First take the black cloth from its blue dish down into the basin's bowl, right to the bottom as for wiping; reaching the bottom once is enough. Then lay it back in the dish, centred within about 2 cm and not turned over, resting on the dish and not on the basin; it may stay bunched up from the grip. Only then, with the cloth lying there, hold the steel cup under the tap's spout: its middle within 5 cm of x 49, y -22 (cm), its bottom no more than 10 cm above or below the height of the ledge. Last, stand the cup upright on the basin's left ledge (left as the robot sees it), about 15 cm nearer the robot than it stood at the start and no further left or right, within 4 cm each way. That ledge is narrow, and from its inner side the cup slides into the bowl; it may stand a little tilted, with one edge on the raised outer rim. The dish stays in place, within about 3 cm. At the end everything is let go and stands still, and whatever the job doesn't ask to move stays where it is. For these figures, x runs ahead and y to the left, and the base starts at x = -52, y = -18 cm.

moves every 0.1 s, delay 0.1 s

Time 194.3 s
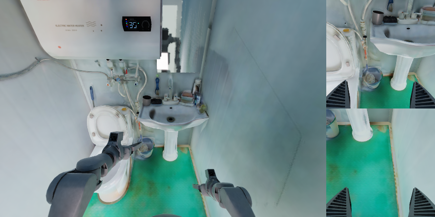C533 R568714344502587548600500497119e554607228 L457626368512551585599499486119e434605221 E500533

L508452492507503500500e496498494
L504472495504501500500e497498496
L502489497e499499497
L500498499
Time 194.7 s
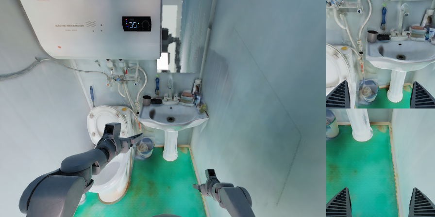C533 R568714344502587548600500497119e554607228 L459613366515545588599500484119e433604220 E500533

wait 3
B505500501
B510501501
B515501500
B519501500
B521502500
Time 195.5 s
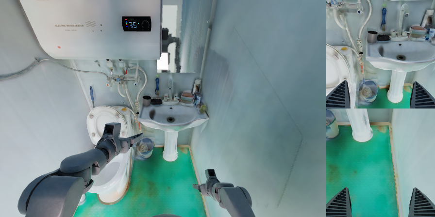C533 R569715348501587548600500498119e556609232 L460615369514546588599500484119e435606222 E500533

B522502500
B522503500
B522503500
B522503500
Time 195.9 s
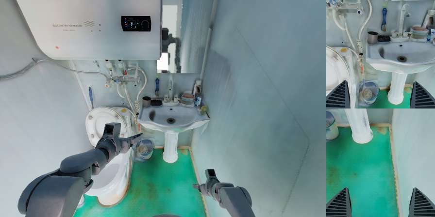C532 R566714349501587548600500499119e554607233 L457613370513546588599500485119e433604223 E500533

B523503500
B523503500
B523503500
B523503500
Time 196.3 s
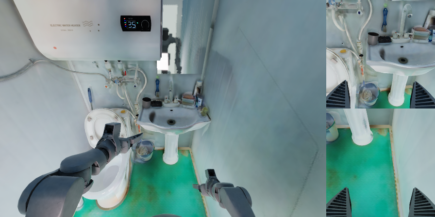C533 R566714350501587548600500499119e553608233 L457614370514546588599500485119e432605223 E500533

B522502500
B522502500
B522502500
B522503500
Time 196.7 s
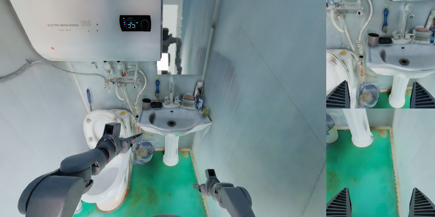C533 R566715348501587548600500498119e553609231 L458615369514546588599500484119e432606222 E500533

B522503500
B523503500
B523503500
B523503500
